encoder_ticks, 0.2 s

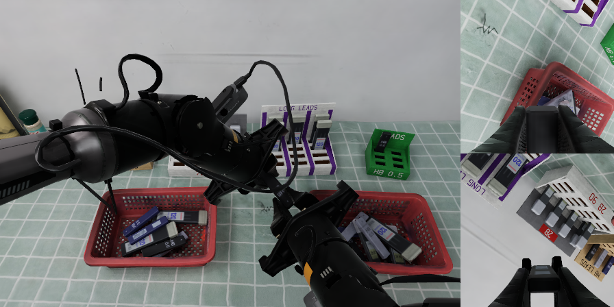R joints 70 85 -37 -94 52 -91, 271 -50 184, 89 19 -41, -42 69 -59, 17. L joints -39 99 -73 -20 34 -58, 323 -24 177, 32 -49 -81, 42 -69 59, 17. Camera 18 26 553, 68 1 -73, 0 -100 -2
2843,3013,1627,978,2634,1010,17,1608,3177,1219,1816,2432,1385,17

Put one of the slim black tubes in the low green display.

2843,3015,1631,981,2640,1010,0,1614,3171,1223,1808,2452,1399,36
